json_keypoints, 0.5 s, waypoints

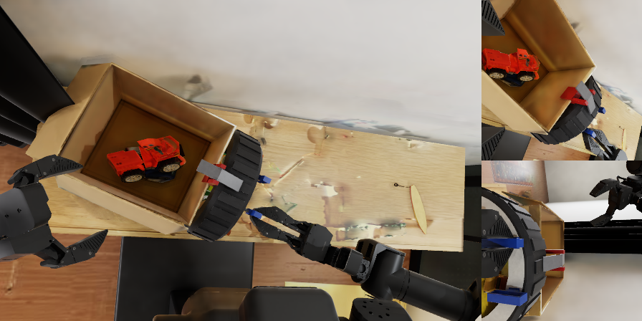R 228 -28 278, 35 93 -13, 93 -36 0, 12. L 249 302 394, 28 -57 -77, -90 -44 0, 108. Camera 277 230 1019, 9 -27 -96, 8 -96 28
{"right": {"points": [186.0, -139.0, 293.6, 213.4, -22.0, 278.4, 243.2, -33.4, 278.3]}, "left": {"points": [215.6, 370.5, 486.0, 191.6, 273.5, 393.9, 306.4, 329.7, 393.4]}}

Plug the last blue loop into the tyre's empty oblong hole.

{"right": {"points": [189.4, -129.8, 293.9, 222.4, -14.9, 278.6, 241.1, -22.1, 278.6]}, "left": {"points": [215.7, 370.8, 486.0, 191.8, 273.7, 394.0, 306.4, 329.8, 393.5]}}
